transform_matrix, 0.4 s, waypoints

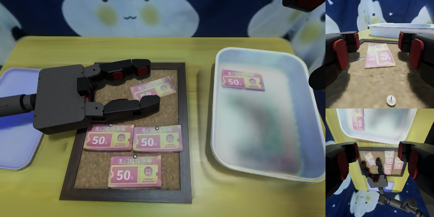R 453 -263 286, 8 25 -97, -100 2 -8, 106. L 546 -28 43, 24 -97 -8, -97 -24 -5, 106. Camera 277 -76 432, 44 3 -90, 1 -100 -2
right matrix: -0.003 -0.996 0.084 0.453 -0.968 0.024 0.248 -0.263 -0.249 -0.081 -0.965 0.286; gripper: 0.106
left matrix: -0.031 -0.970 0.239 0.546 -0.094 -0.235 -0.967 -0.028 0.995 -0.053 -0.084 0.043; gripper: 0.106

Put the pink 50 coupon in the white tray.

right matrix: -0.002 -0.996 0.085 0.455 -0.969 0.022 0.245 -0.265 -0.246 -0.082 -0.966 0.285
left matrix: -0.022 -0.965 0.262 0.548 -0.095 -0.259 -0.961 -0.028 0.995 -0.046 -0.085 0.041
